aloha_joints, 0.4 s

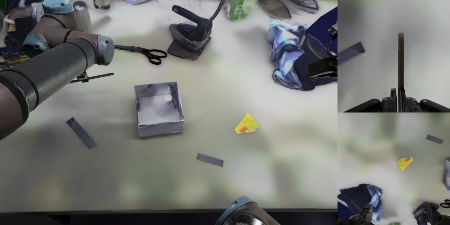R joints 45 -127 110 -95 -71 -40, 373 -360 425, 49 -2 -87, 1 100 -2, 87. L joints 77 -67 95 -117 -89 63, 625 300 110, 0 0 -100, 97 26 0, 8. Camera -1 6 856, 54 -2 -84, -1 -100 2
[1.350, -1.171, 1.658, -2.051, -1.560, 1.095, 0.10, 0.791, -2.224, 1.926, -1.658, -1.231, -0.702, 0.99]

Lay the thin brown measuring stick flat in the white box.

[1.339, -1.181, 1.659, -2.041, -1.561, 1.039, 0.08, 0.791, -2.224, 1.926, -1.658, -1.231, -0.702, 0.99]
